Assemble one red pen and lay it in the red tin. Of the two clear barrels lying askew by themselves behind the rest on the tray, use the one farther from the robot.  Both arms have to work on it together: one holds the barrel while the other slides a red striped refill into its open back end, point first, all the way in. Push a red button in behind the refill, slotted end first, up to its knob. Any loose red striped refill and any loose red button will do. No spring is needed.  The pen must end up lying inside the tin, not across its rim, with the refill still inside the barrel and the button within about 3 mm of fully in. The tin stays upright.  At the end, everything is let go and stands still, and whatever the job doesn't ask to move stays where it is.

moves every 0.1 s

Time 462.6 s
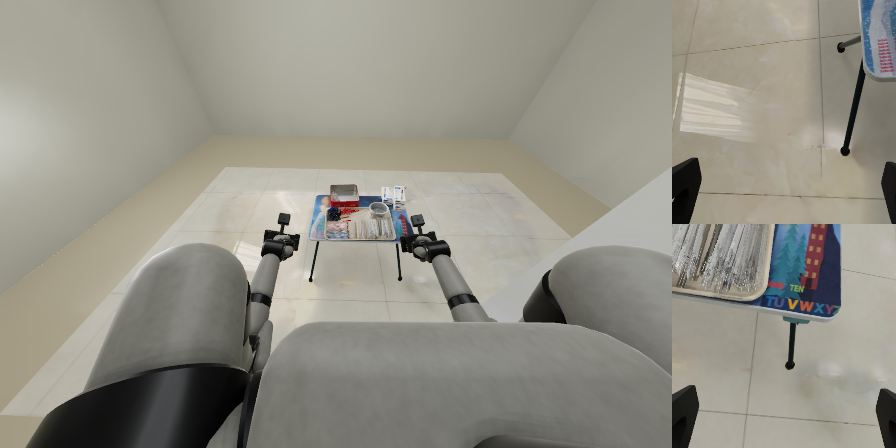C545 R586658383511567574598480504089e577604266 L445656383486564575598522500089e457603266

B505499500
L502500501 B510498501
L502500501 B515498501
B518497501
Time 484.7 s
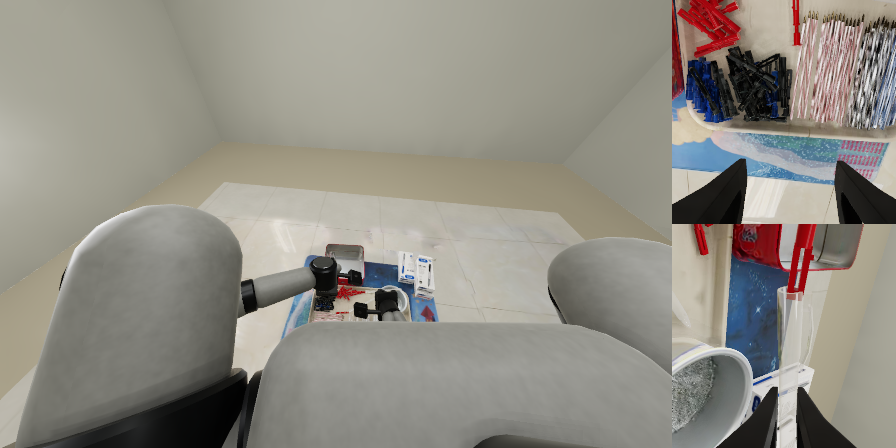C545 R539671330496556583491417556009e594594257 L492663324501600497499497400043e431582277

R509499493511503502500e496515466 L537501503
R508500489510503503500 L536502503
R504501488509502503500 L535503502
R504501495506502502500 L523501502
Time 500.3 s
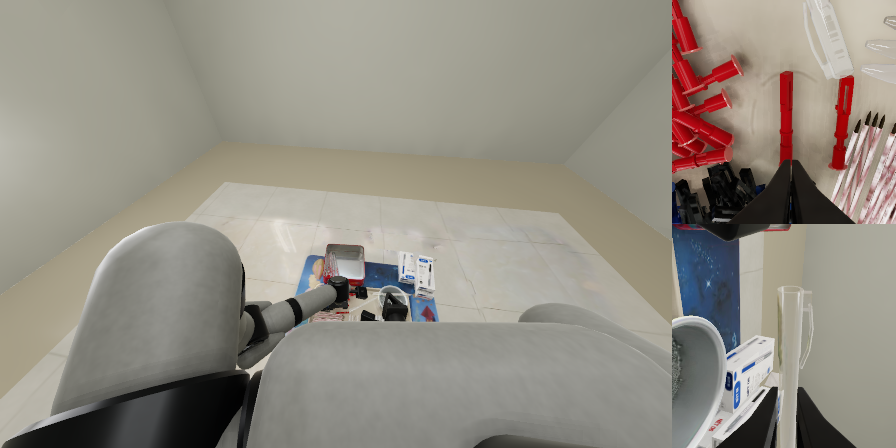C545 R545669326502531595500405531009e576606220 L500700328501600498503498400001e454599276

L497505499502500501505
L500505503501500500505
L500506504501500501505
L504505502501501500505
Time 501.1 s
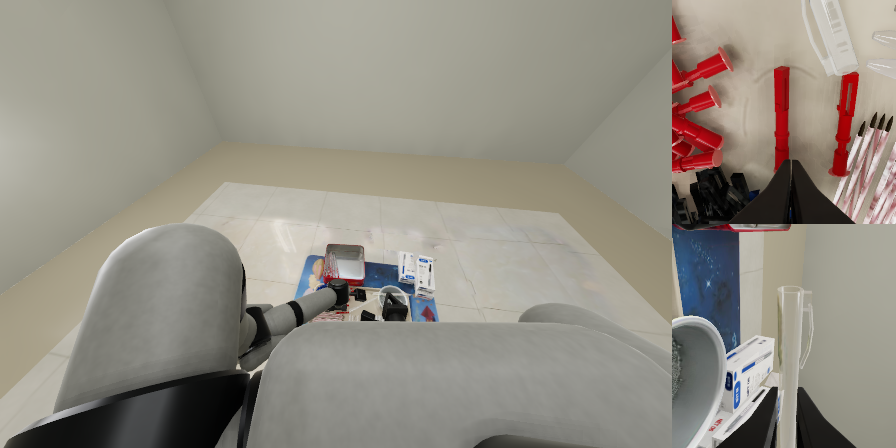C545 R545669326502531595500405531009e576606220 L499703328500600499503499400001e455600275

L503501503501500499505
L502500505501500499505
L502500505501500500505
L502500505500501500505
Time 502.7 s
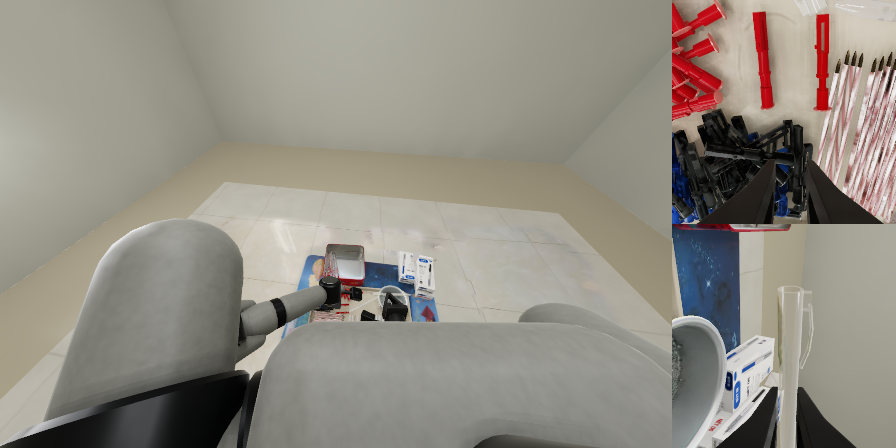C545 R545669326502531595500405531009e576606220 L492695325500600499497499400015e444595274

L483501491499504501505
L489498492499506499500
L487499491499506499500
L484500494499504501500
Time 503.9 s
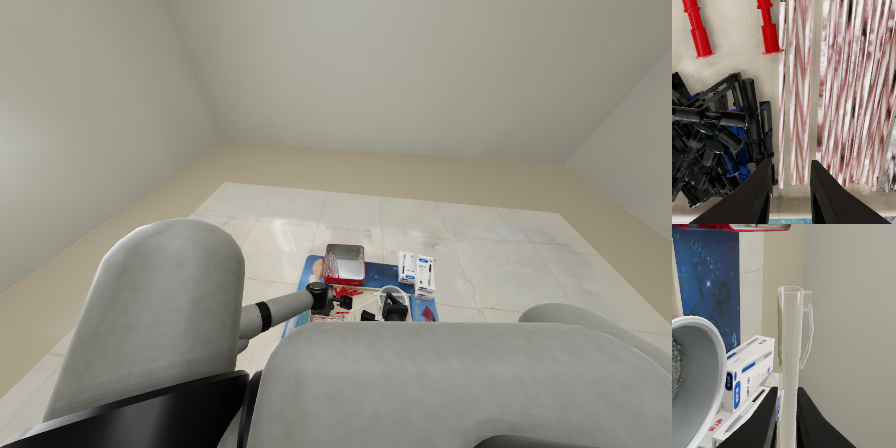C545 R545669326502531595500405531009e576606220 L485698321499600496489496401019e439593272

L504504501
L503503501
L503503501
L503503501
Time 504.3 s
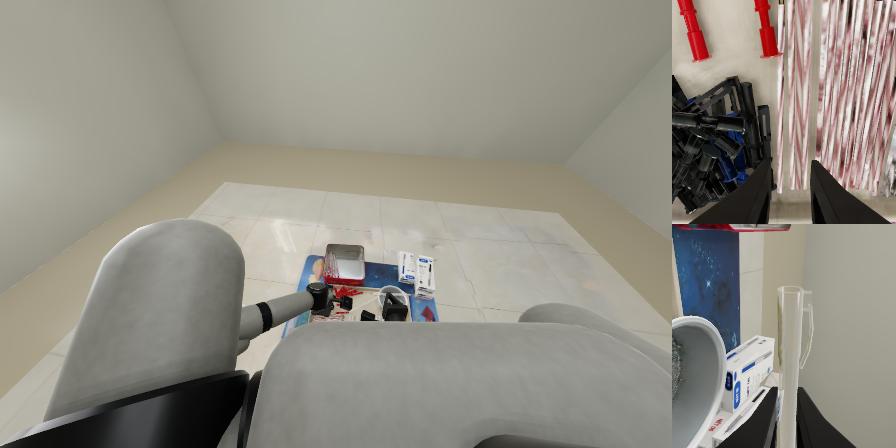C545 R545669326502531595500405531009e576606220 L485698320499600495489495401019e439593272

L503502501
L503501502
L503501502
L502501501
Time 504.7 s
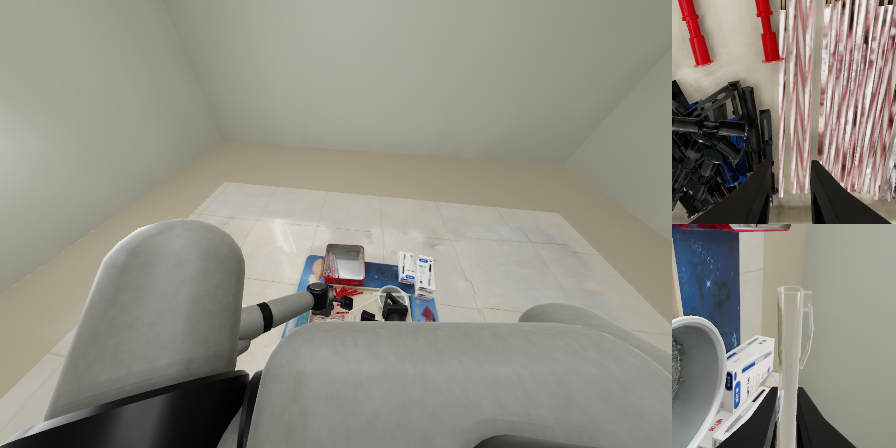C545 R545669326502531595500405531009e576606220 L486699321500600496489496401019e440593272

hold
hold
hold
hold
L497501503500501500489
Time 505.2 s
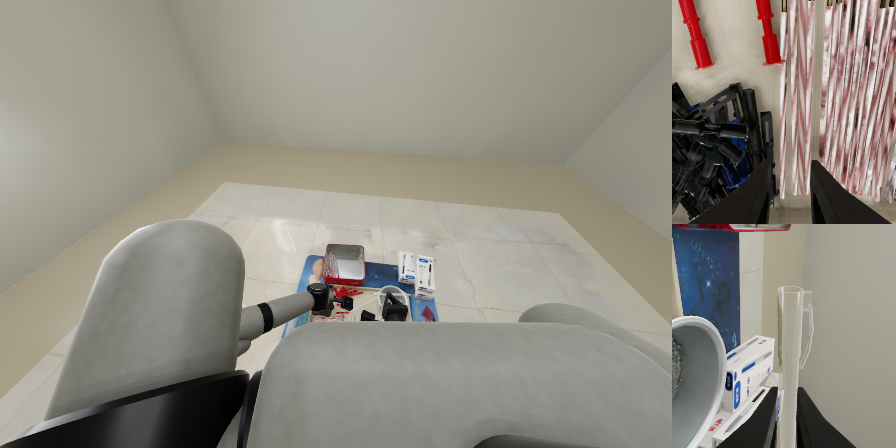C545 R545669326502531595500405531009e576606220 L486699321500600496489496401016e440594272

L494503504500501500489
L494502503500501500495
L498503502
L499505501
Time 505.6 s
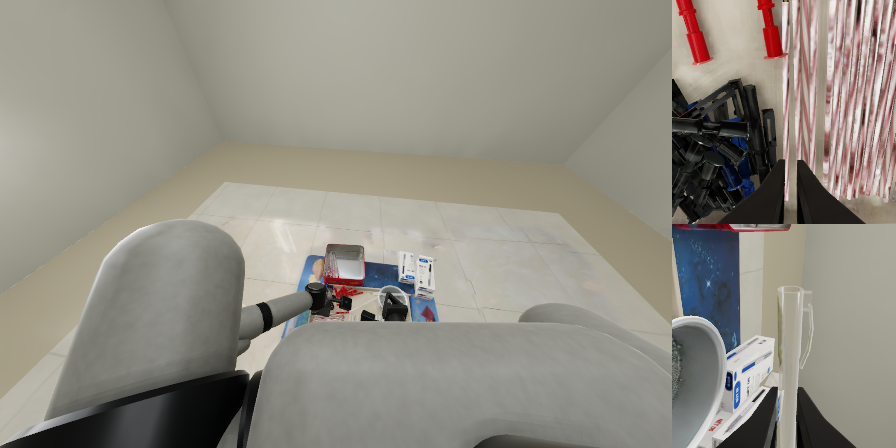C545 R545669326502531595500405531009e576606220 L484700321500600496487496401006e440594272

L498504502
L501504500
L502504500
L501504499
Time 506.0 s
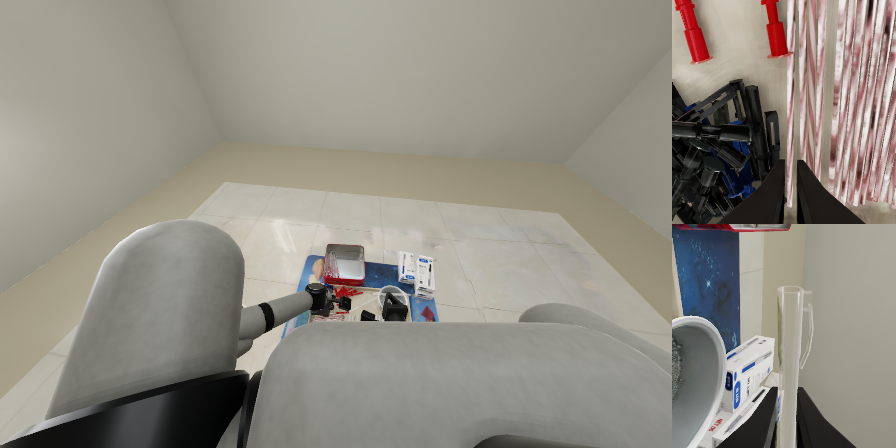C545 R545669326502531595500405531009e576606220 L484702322500600496487496401006e441594273

L500503500
L500502500
L500502500
hold
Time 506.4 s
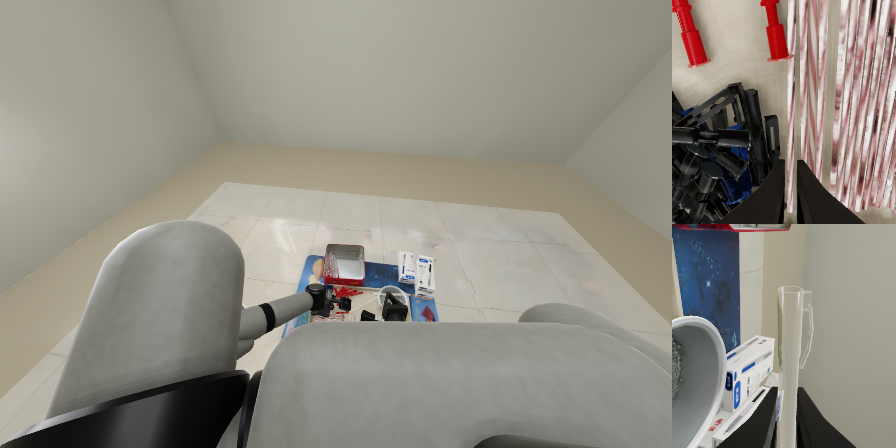C545 R545669326502531595500405531009e576606220 L484703322500600496487496401006e442595273

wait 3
L500501500
L500503500
L500505500
L500505499
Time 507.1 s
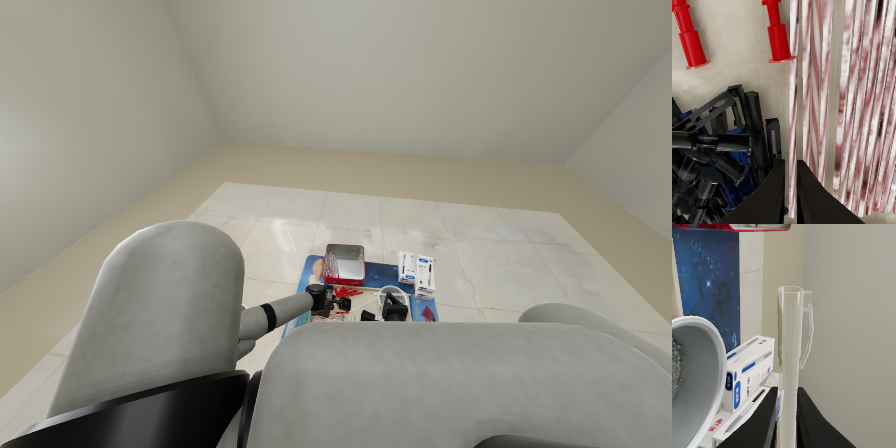C545 R545669326502531595500405531009e576606220 L484704322500600496488496401005e442595273

L500505499
L500506498
L500504497
L499504497
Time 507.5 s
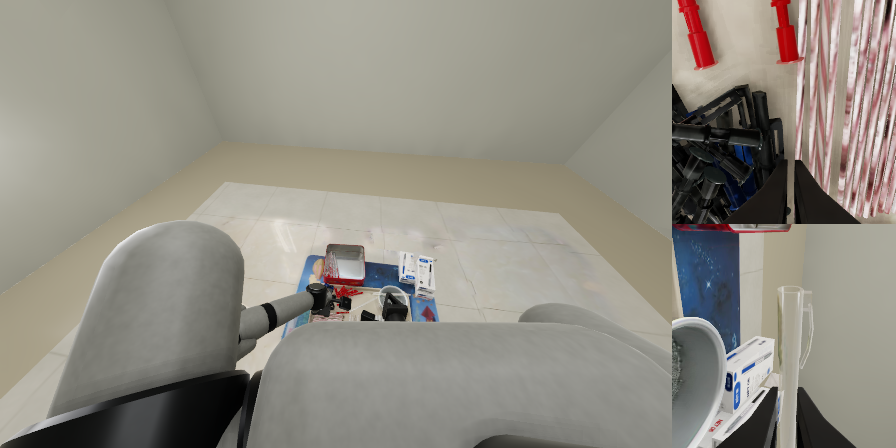C545 R545669326502531595500405531009e576606220 L485704323500600497488497401003e443595273

L499505496
L499505496
L499504496
L499504496
L499504496
L499504496
L499504496
L499504496
L499501498
L499497500
L499493500
L498491499
L497489498
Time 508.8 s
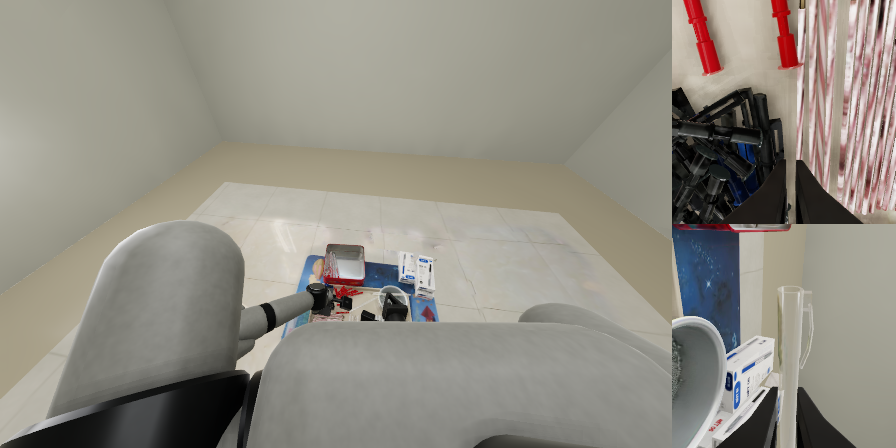C545 R545669326502531595500405531009e576606220 L485702323501600498487498401004e442595272

L496489495
L496493495
L496498496
L496502498
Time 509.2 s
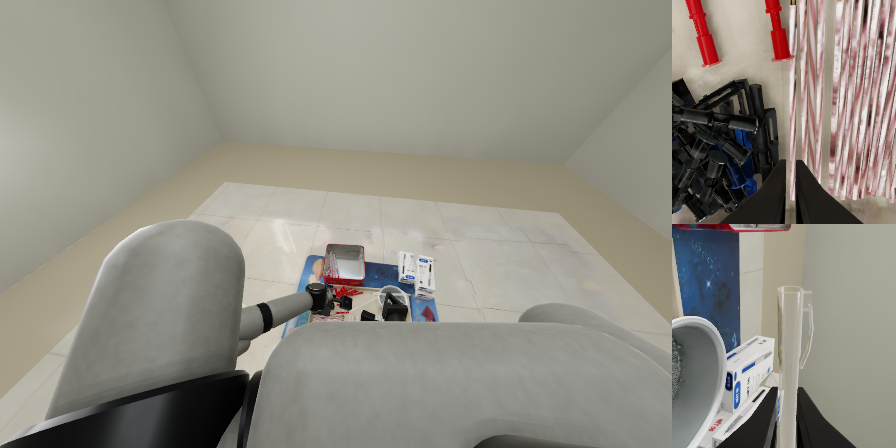C545 R545669326502531595500405531009e576606220 L485700322501600498487498401004e440594272

L497504498
L498505498
L500505499
L501504500
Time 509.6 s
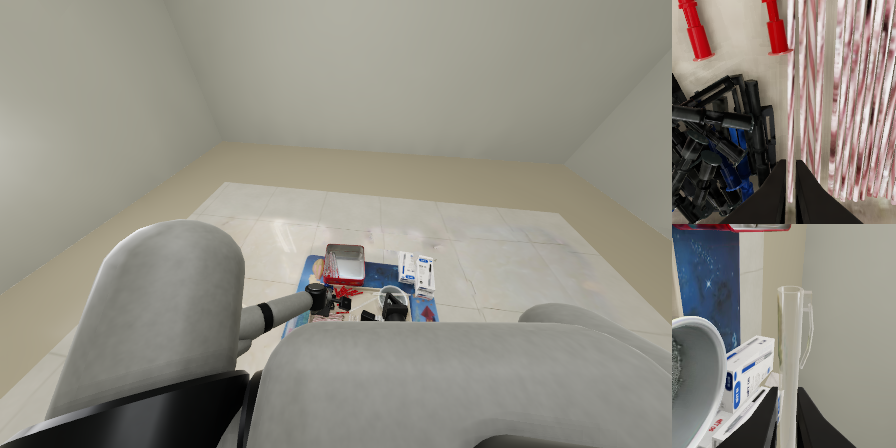C545 R545669326502531595500405531009e576606220 L484701322500600497487497401004e441594272

L502504498
L501503498
L501502499
hold
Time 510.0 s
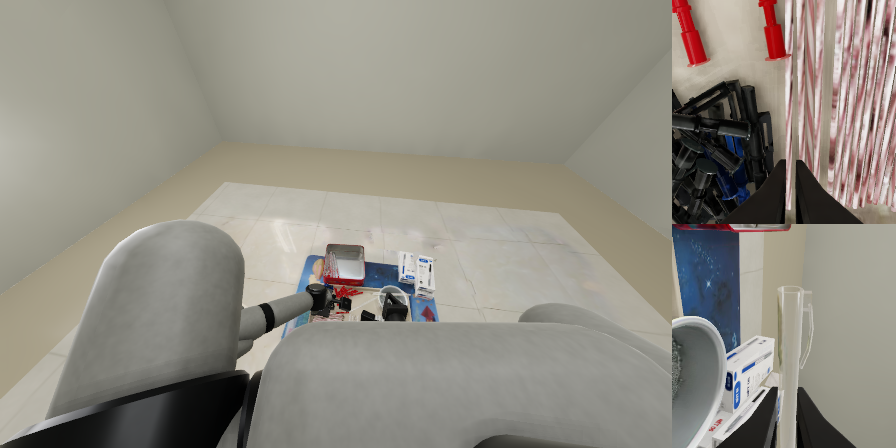C545 R545669326502531595500405531009e576606220 L484702322500600496487496401004e441595272

hold
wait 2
L500503499
L500505500
L500506500
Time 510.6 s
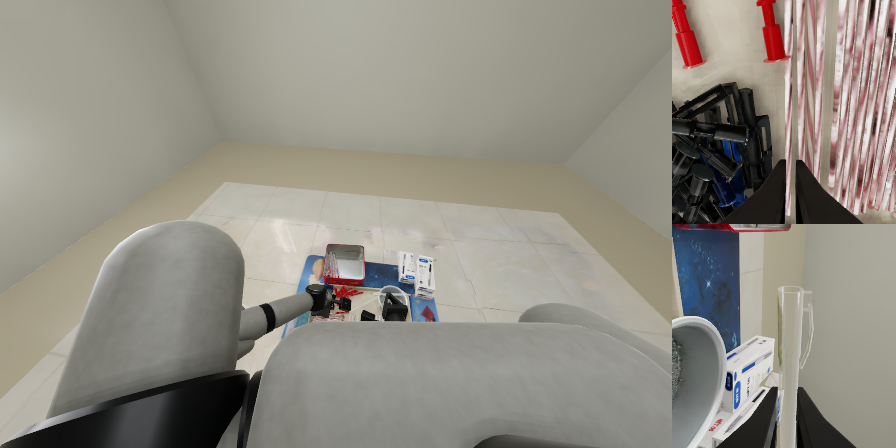C545 R545669326502531595500405531009e576606220 L484703321500600496488496401004e442595273

L501505500
L501504500
L501503500
L500503499
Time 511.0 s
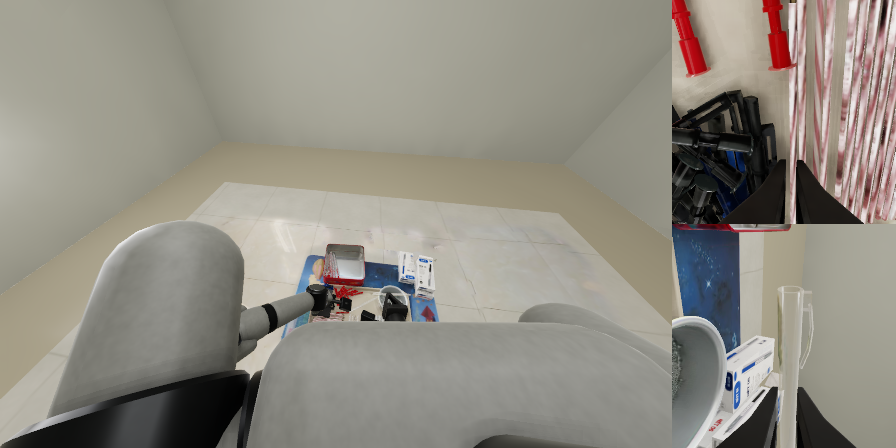C545 R545669326502531595500405531009e576606220 L485704322500600496488497401005e443596273

L499503498
L498503497
L498503497
L498503497
L498503497
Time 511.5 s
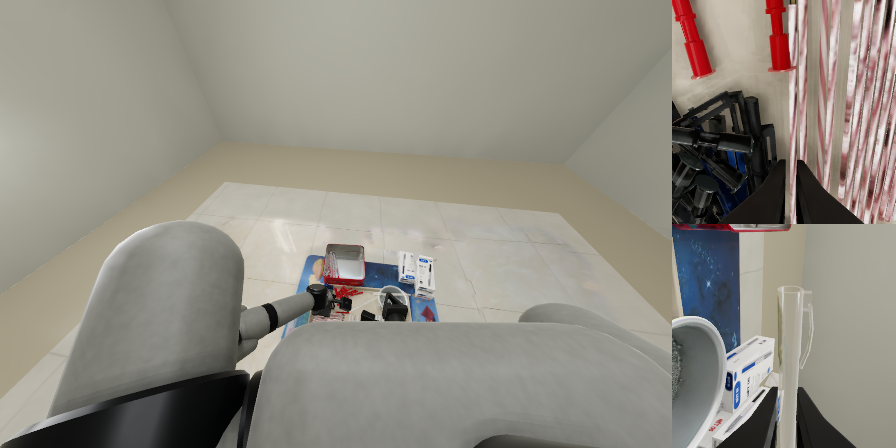C545 R545669326502531595500405531009e576606220 L485705322501600497488497401005e443596273

L498503497
L499502498
L499502497
L498502497
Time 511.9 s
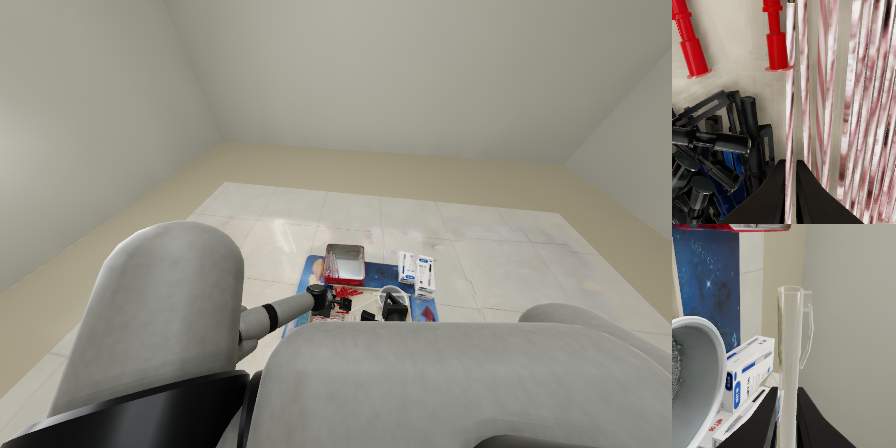C545 R545669326502531595500405531009e576606220 L485705322500600497488497401005e443596273

L498502497500499501495
L498502497500499500495
L499502497499500500505
L499502497499500500505
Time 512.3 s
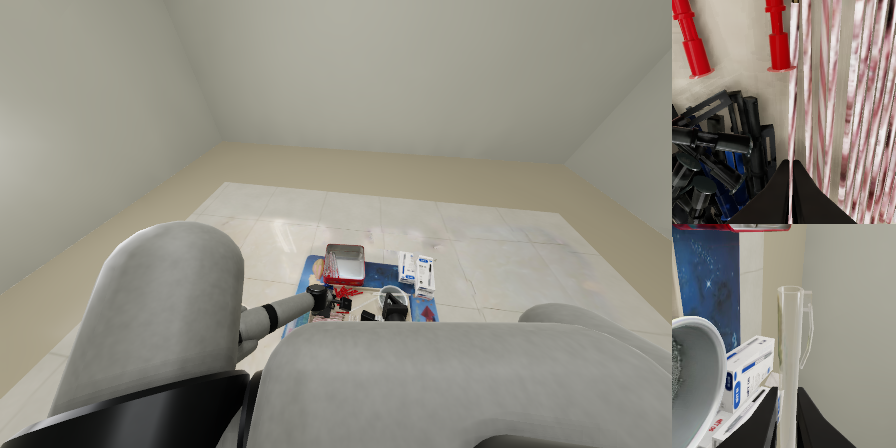C545 R545669326502531595500405531009e576606220 L485705322501600497488497401001e443596273

L498502497
L498502497
L498502497
L498495497
L498489497
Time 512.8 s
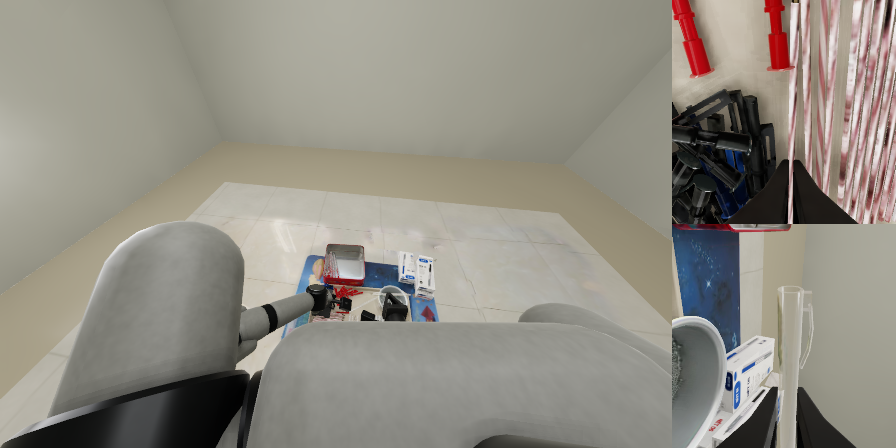C545 R545669326502531595500405531009e576606220 L485704322501600497487497401002e442595273

L497472499
L496460500
L494450506
L492448505
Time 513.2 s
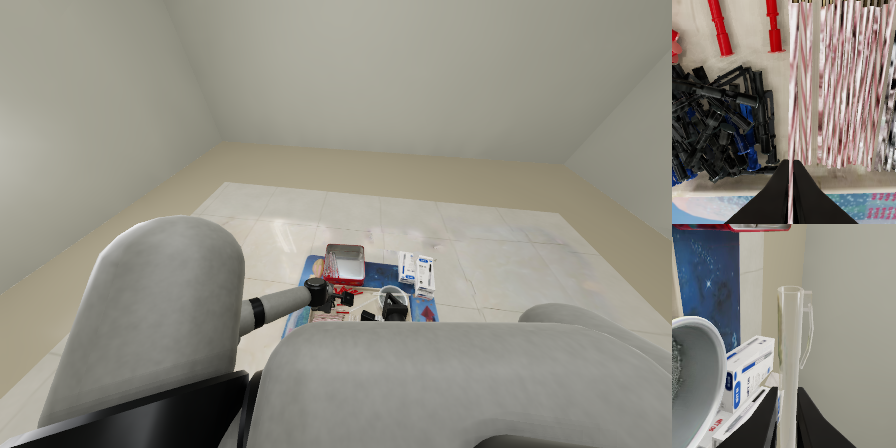C545 R545669326502531595500405531009e576606220 L486688322501600497487497401002e435589273

L501452504500497502500
L509456505500495501500
L525462507500493500500
L534467510500491500500
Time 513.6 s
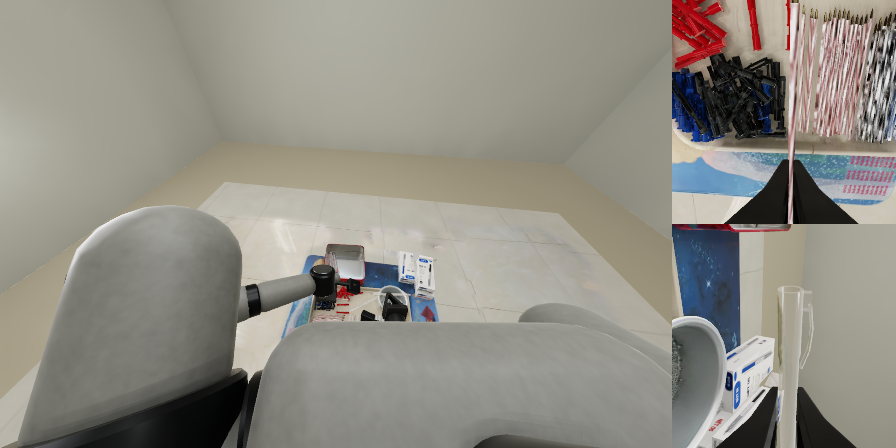C545 R545669326502531595500405531009e576606220 L492672323500600497496497400002e433584277

L535481508500495499500
L526492505
L514499502
L509500501
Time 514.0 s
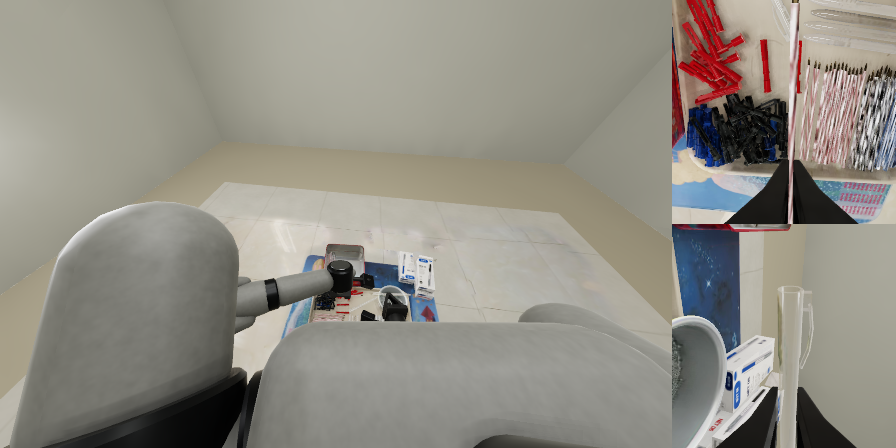C545 R545669326502531595500405531009e576606220 L502669325502600497498497400002e439586281

L509498502500499501500
L508497502
L507498502
L507498502
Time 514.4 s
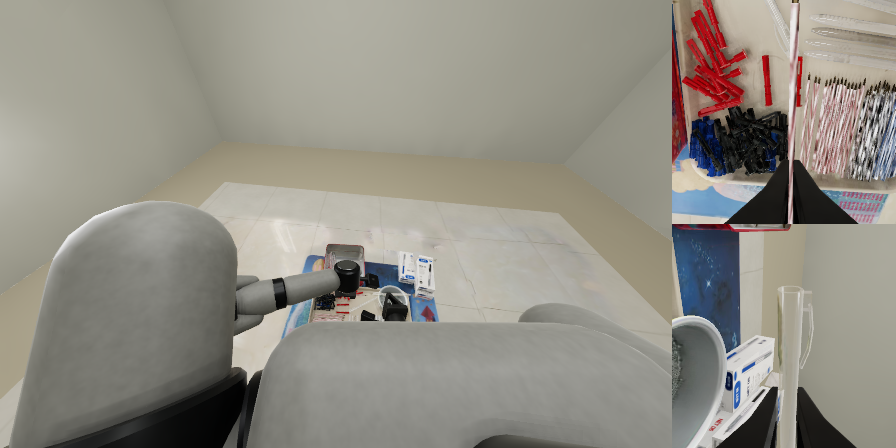C545 R545669326502531595500405531009e576606220 L506669325501600497499497400002e442587282

L506498502
L504498502
L501498502
L499498501
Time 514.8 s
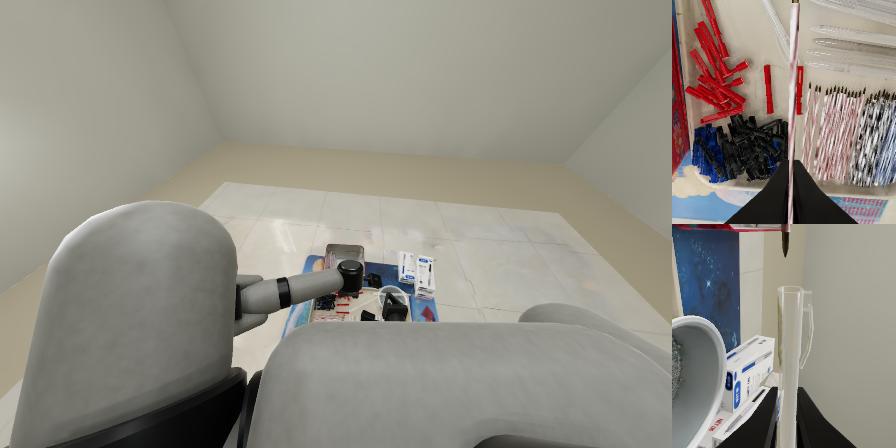C545 R545669326502531595500405531009e576606220 L507669325502600497499497400002e444587283

L498498501
L498498501
L499498501
hold
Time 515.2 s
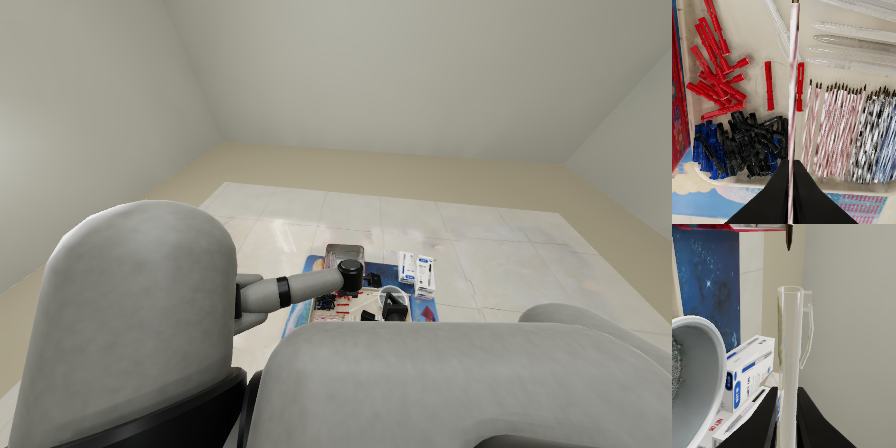C545 R545669326502531595500405531009e576606220 L507669325501600497499497400002e444587283

hold
hold
L502500500
L504500500
L506500501
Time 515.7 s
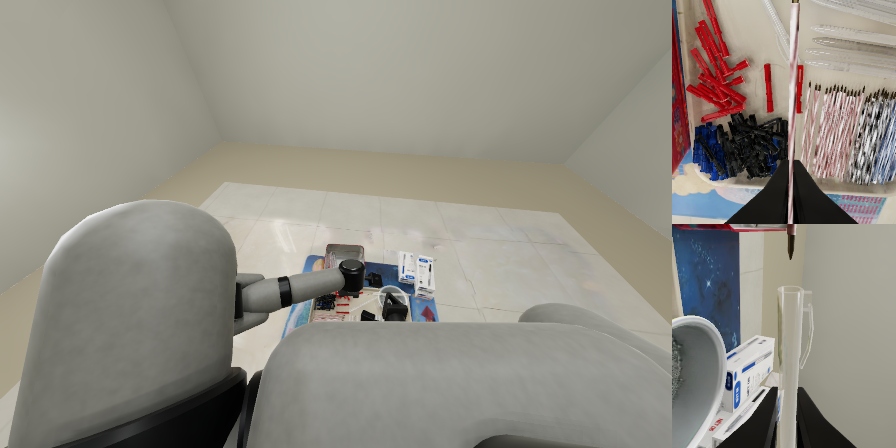C545 R545669326502531595500405531009e576606220 L508669325501600497499497400002e445587283

L506500501
L505500501
L506500501
L505500501
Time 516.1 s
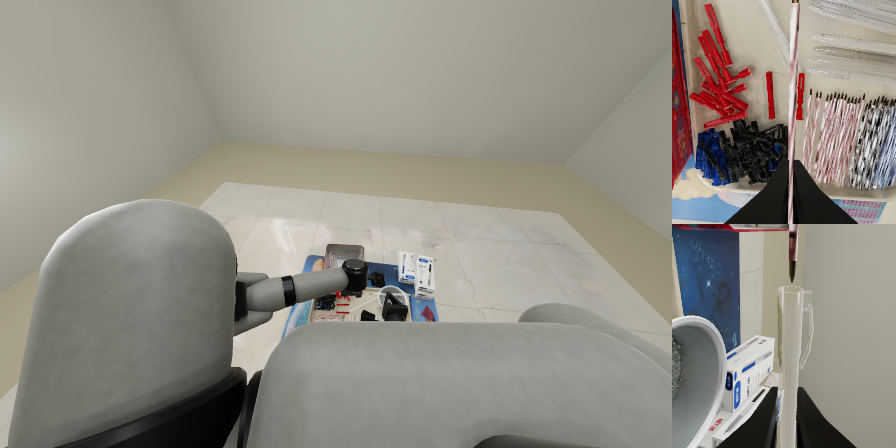C545 R545669326502531595500405531009e576606220 L510669325501600497499497400002e446587284

L504500500
L504500500
L505500500
L512500500
